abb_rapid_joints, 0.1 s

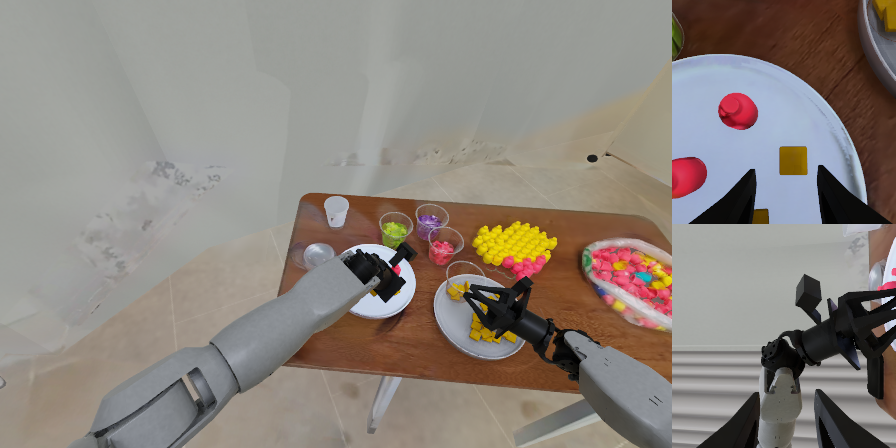R joints 7 -50 23 92 -122 -37 32, 504 -242 193, 57 81 11, 1 13 -99, 33. L joints 36 18 -63 -75 30 44 12, 612 -105 58, 33 -48 -81, -83 -56 0, 39. Torso joints -205. Base. Camera 157 58 819, 66 -2 -75, -2 -100 0
T_ROB_R: MoveAbsJ [7.1,-50.1,22.6,91.8,-122.1,-36.7,32.5], vmax, fine, tool0;
T_ROB_R: g_MoveTo 33.0;
T_ROB_L: MoveAbsJ [35.8,18.3,-62.7,-74.6,30.1,44.4,11.5], vmax, fine, tool0;
T_ROB_L: g_MoveTo 38.6;
Set_torso [-205.0];
Set_base [0.0,0.0,0.0];

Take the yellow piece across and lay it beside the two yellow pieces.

T_ROB_R: g_MoveTo 34.1;
T_ROB_L: MoveAbsJ [35.4,22.8,-61.2,-80.8,31.1,46.8,11.9], vmax, fine, tool0;
T_ROB_L: g_MoveTo 39.7;
